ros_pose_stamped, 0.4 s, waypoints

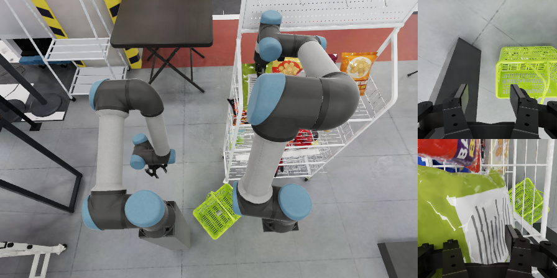R 578 -214 1064, -9 0 -100, -100 0 9, 42. L 323 318 550, -35 -25 -90, 59 -81 -1, 47. Camera -175 42 1868, 48 -2 -88, -4 -100 0
right_pose: {position: {x: 0.5781, y: -0.2142, z: 1.0636}, orientation: {x: 0.707, y: -0.706, z: -0.032, w: 0.030}}
right_gripper: {position: 0.0420}
left_pose: {position: {x: 0.3232, y: 0.3176, z: 0.5499}, orientation: {x: 0.927, y: 0.303, z: -0.210, w: 0.066}}
left_gripper: {position: 0.0469}

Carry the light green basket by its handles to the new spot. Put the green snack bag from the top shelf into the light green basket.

right_gripper: {position: 0.0421}
left_pose: {position: {x: 0.3269, y: 0.3193, z: 0.5532}, orientation: {x: 0.928, y: 0.302, z: -0.206, w: 0.067}}
left_gripper: {position: 0.0465}
